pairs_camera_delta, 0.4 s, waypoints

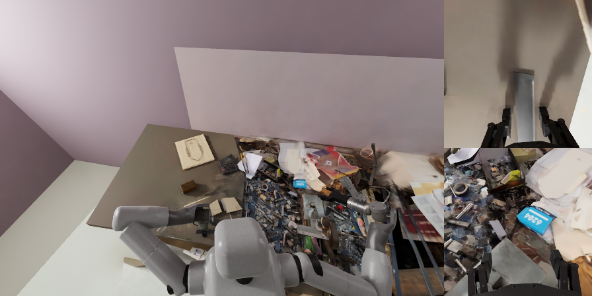R 592 256 1010, -43 -13 89, 83 -43 34, 72. L -92 486 1017, 3 66 75, -2 75 -66, 35. Camera 1095, -3 -67 -75

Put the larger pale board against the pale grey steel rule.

L: position x=+0 y=+0 z=+2 rotation rx=+0.5 ry=-0.2 rz=+0.1 grip=-5
